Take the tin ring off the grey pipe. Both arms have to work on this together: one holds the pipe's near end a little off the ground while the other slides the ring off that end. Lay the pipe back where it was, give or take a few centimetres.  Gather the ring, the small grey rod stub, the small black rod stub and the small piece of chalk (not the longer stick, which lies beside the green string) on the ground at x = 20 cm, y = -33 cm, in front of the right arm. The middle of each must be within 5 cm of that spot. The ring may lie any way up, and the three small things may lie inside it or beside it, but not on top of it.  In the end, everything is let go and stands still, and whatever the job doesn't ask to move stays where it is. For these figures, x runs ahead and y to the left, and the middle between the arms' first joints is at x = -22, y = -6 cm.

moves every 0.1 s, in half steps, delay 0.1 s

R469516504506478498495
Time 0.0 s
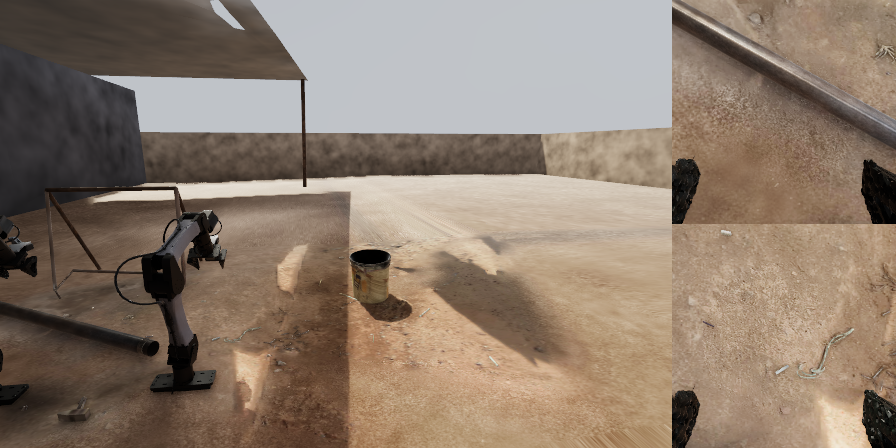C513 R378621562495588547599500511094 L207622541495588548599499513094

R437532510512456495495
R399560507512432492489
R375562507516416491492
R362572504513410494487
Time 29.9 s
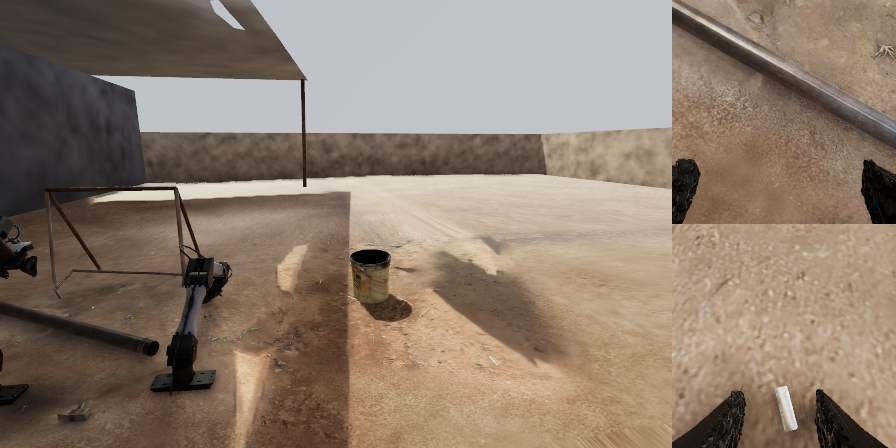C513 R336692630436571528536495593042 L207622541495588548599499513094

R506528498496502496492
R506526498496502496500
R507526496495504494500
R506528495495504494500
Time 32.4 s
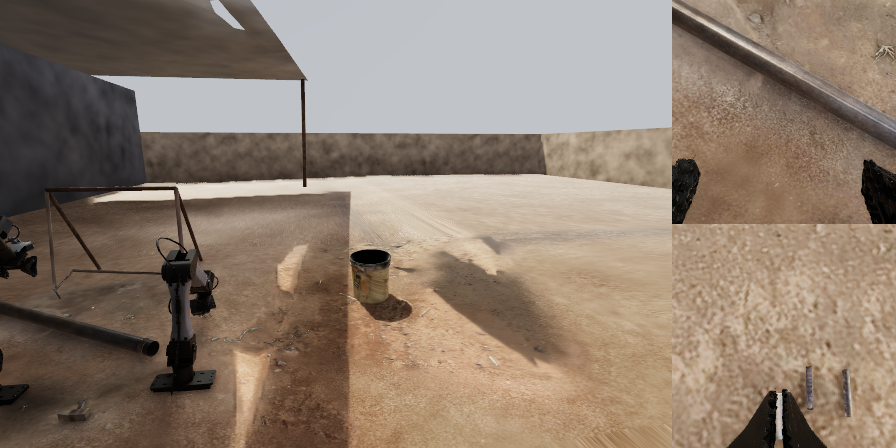C513 R349692592464580548582501558006 L207622541495588548599499513094

R492502521514498504496
R490504519512496505496
R491504511508498503496
R493504504
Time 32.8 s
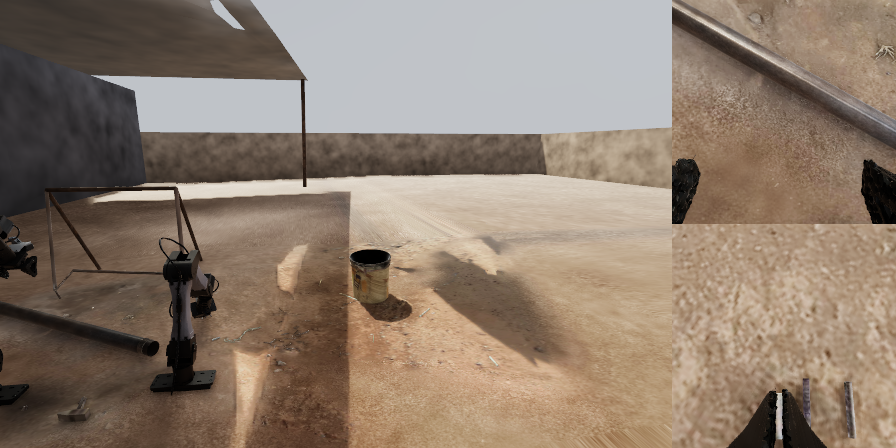C513 R349694594464578551581500558006 L207622541495588548599499513094

R495504497
R495504494
R495504494
R495504494
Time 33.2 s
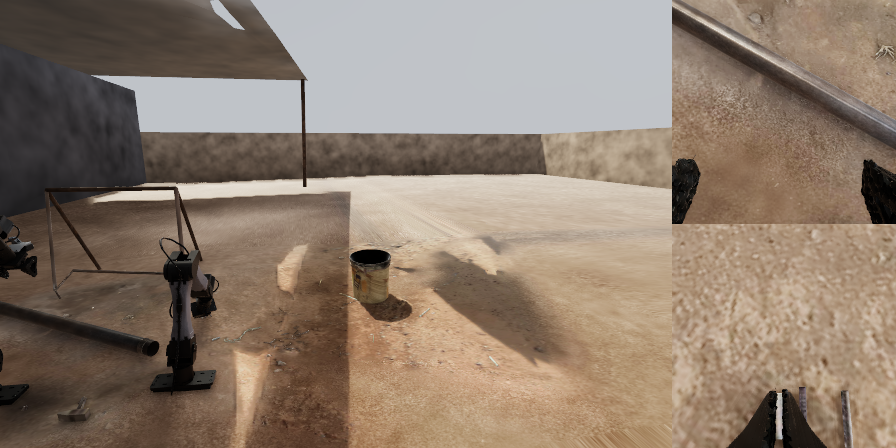C513 R348694596463576553581499558006 L207622541495588548599499513094

R496504493
R496504493
R496504493
R496504493
R496504493
R496504493
R496504493
R498496494497498500514 L518516505499472496500
R499486496497498500511 L538534509499444493500
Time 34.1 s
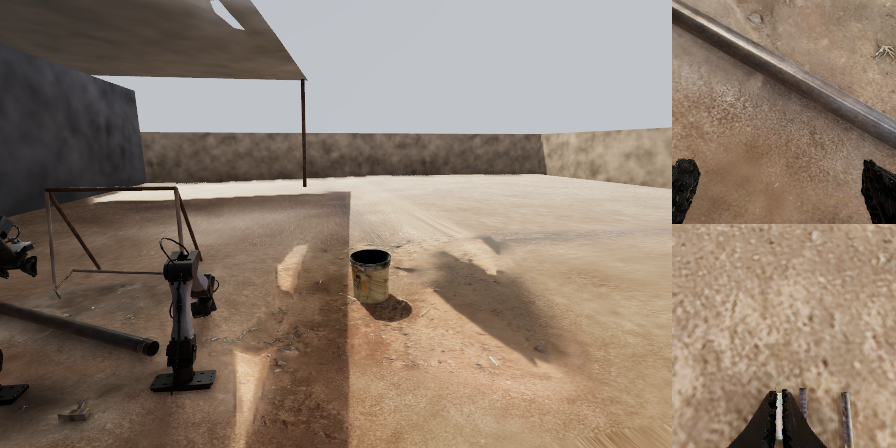C513 R348694596463576554581499558007 L207622541495588547599498515094

R499450490497500500508 L573566516489428488500
R499412487496502498500 L587580519485416486500
R493388444487494485508 L594580518484414485500
R487372410482484473508 L597586516482414486500
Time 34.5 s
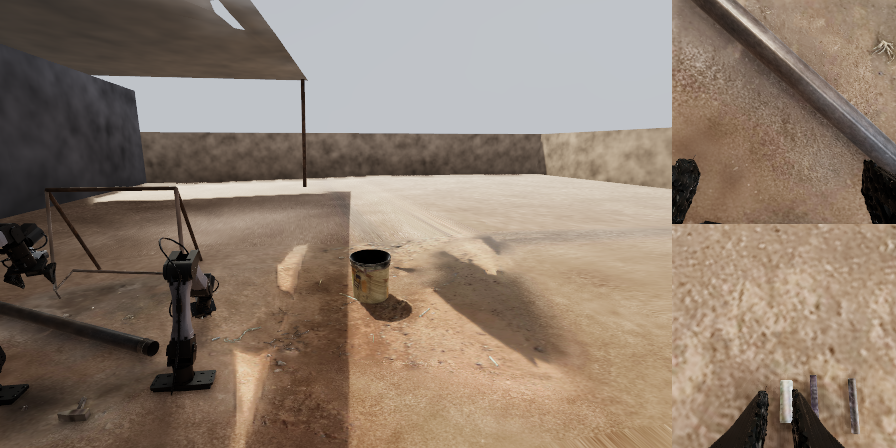C513 R348692592464579549581501558018 L223633542492593537593494537094

R475374381481474463520 L603586513482418486500
R470392361477466456516 L608584511484420485500
R471414347472466453523 L618574516484424479500
R475420346469468453515 L629566519485426474500
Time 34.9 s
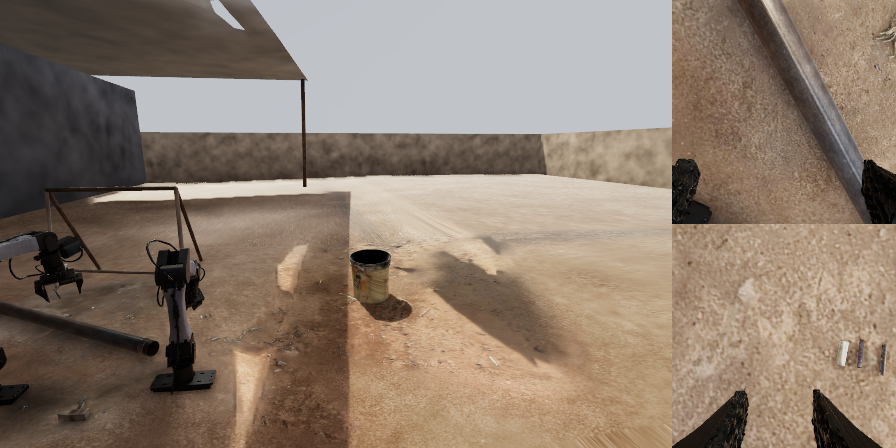C513 R341678576470589535572497570043 L243646544491597521576493565094

R478416348470472454523 L634568515482428473500
R482410353471476456515 L638566514480428472500
R480416354470476454522 L630570511479434476500
R485424356469478453515 L623572509477438477500
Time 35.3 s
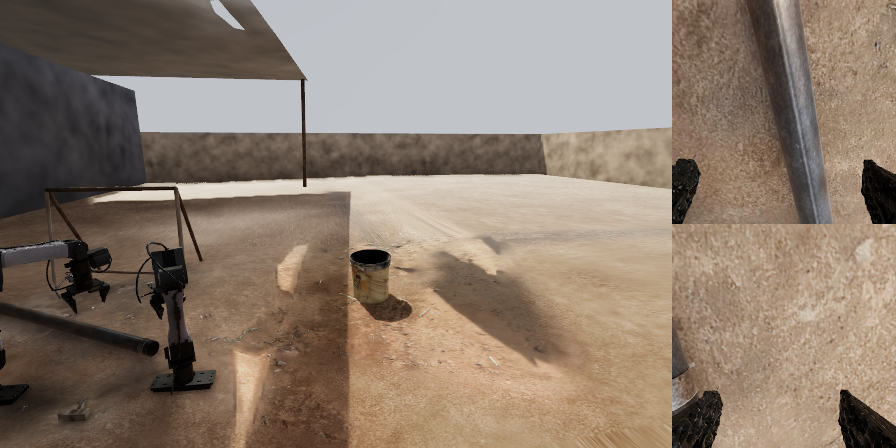C513 R331669554484598514554497584072 L263659547496599509552494585094

R480440368473480457519 L586580501481458488500
R476458380475484463512 L554588495486474494500
R475490418491492481507 L518550490492490499500
R472512453506500500500 L494516487494500505500
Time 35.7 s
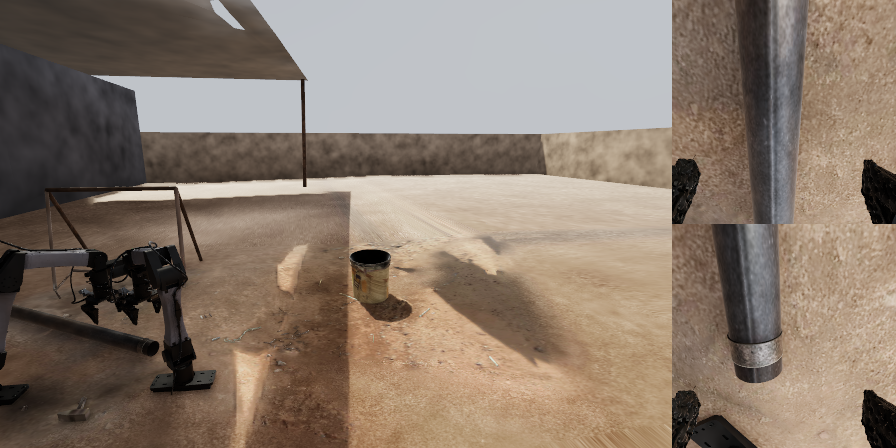C513 R322664536499600500539500592094 L276670548502600502535497593094

R491514478505502503500 L492496488497502505500
R501510492501502501500 L492496488496502504500
R498486504504500504500 L494496487496502504500
R498482504505502506500 L494496487496502504500
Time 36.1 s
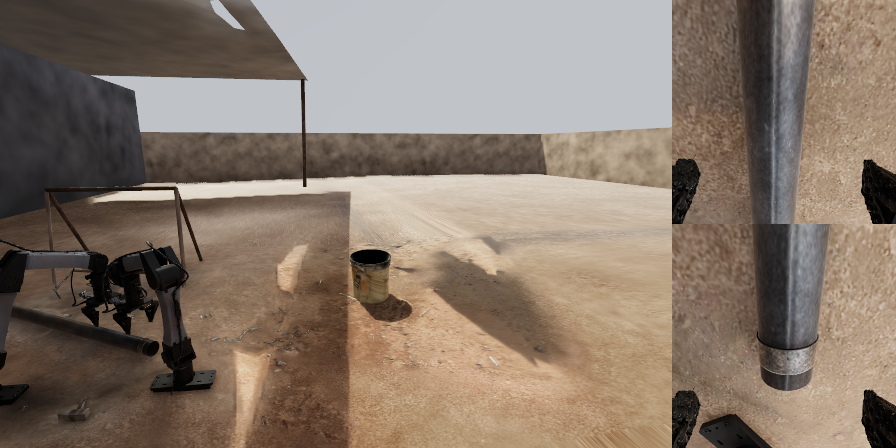C513 R319669528504600497536502593094 L276672548501600502534498594094

R500482506505502506500 L494496487496502504500
R501482504505502503500 L494496487496502504500
R502482506505502503500 L494496487496502504500
R501482504505502503500 L494496487496502504500
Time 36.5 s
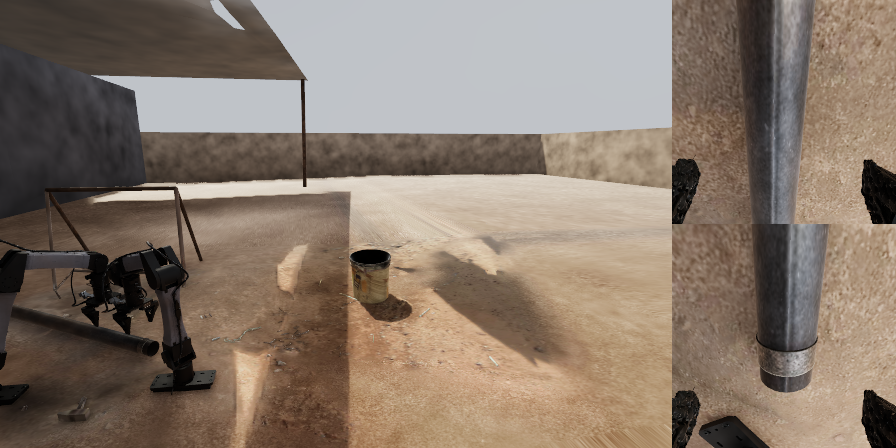C513 R319669528504600497536501593094 L276672548501600502534498594094

R502482506504502504500 L494496490496502504500
R501482504504502504500 L494496490
R501482504505502503500 L496496493
R501482504505500503500 L499496496
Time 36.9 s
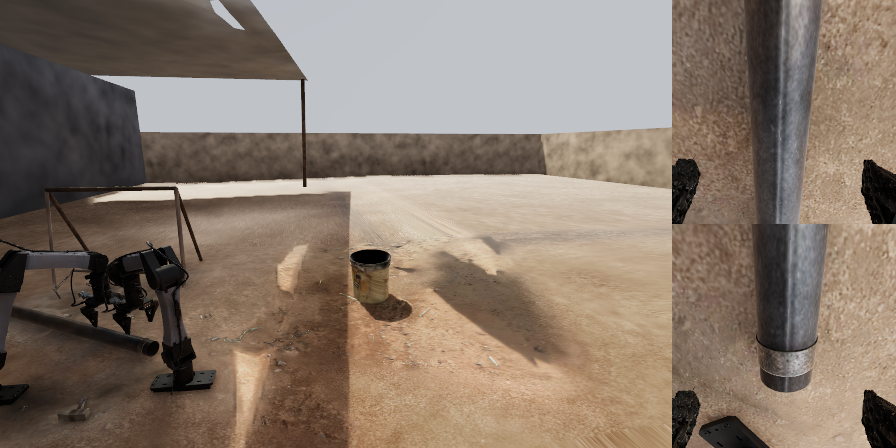C513 R319669528504600497536501593094 L275672547500600500534500594094

R502482506505502503500 L497496497
R502482506504502504500 L499496499
R501482504504502504500 L499496499
R501482504505502503500 L499496499
R501482504505500503500 L499496499
R501482504505502503500 L499496499
R502482506504502504500 L499496499
R502482506504502504500
R502482506504502504500
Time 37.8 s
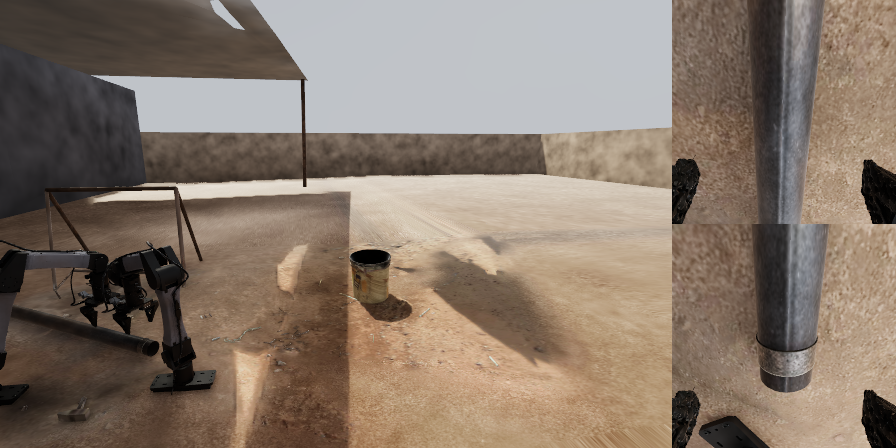C513 R319669528504600497536501593094 L275672547500600500535500594094

R503482503505500503500
R503482503505500503500
R500482503505500503500
R502514509508500506500 L508540506501500499500
R502546511509500508500 L516580512502500496500
R508570515512500511500 L518612514
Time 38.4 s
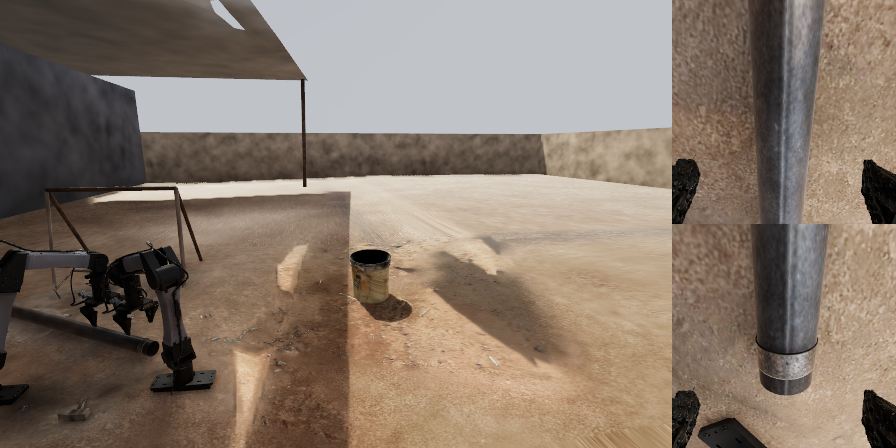C513 R320671528504600497536502593094 L275673546500600500535501594094

R503568521518500514500 L519628515502500493500
R497566524516500512500 L515618514503500495500
R494566524514500509500 L512604511503500495500
R492554521509498508500 L509582508
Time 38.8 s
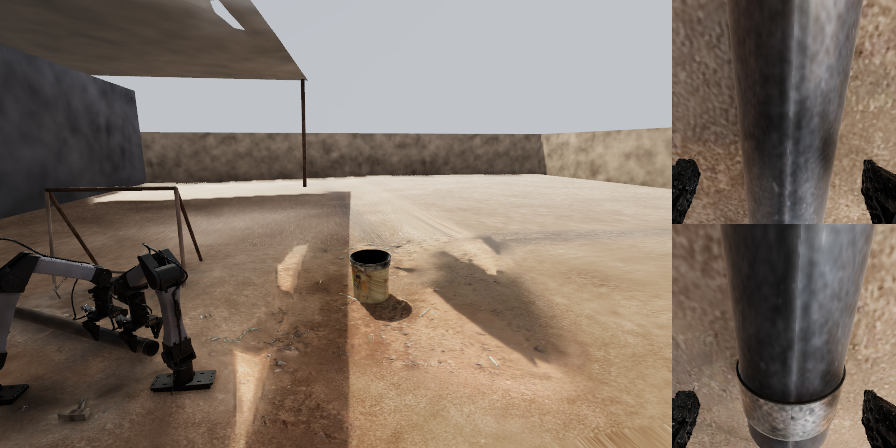C513 R324687526506600496536501593094 L275688545499600498536503593094

R496548517507498505500 L505570503502500496500
R496536514505500503500 L501552499499500499500
R498526513505500503500 L499538496497500500500
R499512511 L501518501499500499460
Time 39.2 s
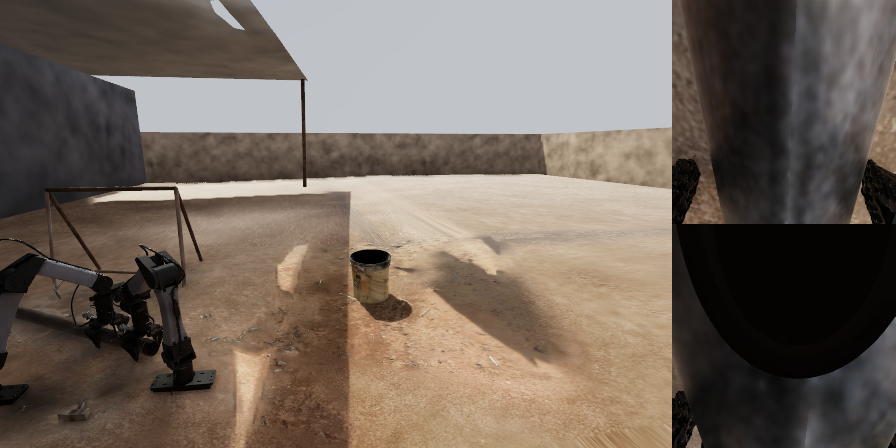C513 R324695526506600497536501593094 L275695546499600498536502593094

R505508506503500500500 L502504506503498497460
R504506504501500499461 L502504506503498497460
R501508501500502500461 L501506501500498497460
R499506496497502503479 L500506500499498499460
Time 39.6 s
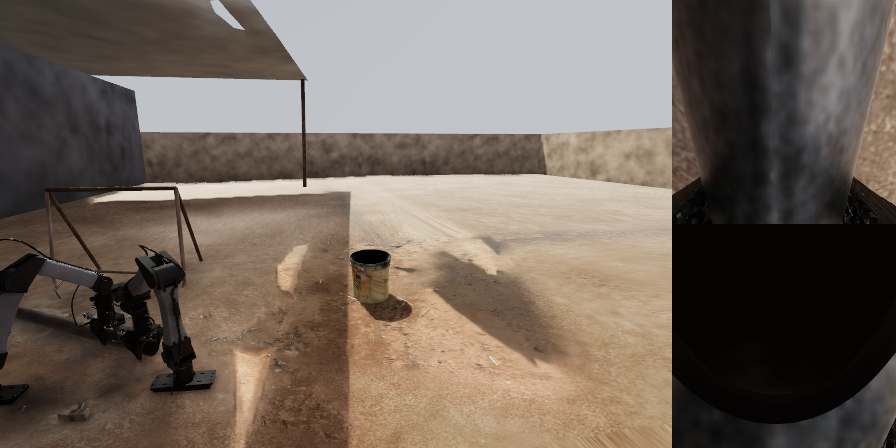C513 R324696527506600499536499593076 L276695546500600499536501593053

R500506494497502503495 L500506500499498499460
R500506494496502501495 L500506500499498499460
R500504494496502501495 L500506500
R500504494496502501506 L500504500
R500504494 L500504500
R500506494 L500504500
R500504494 L500504500
R500504494 L500504500
R500506494 L500504500
R499504496 L501504499
R500506494 L501504499
R499504496 L501504499
R497478500499500501500 L512460511508500491490
R496450504503500500500 L524414521514502482490
R497436505 L522406518512502481490
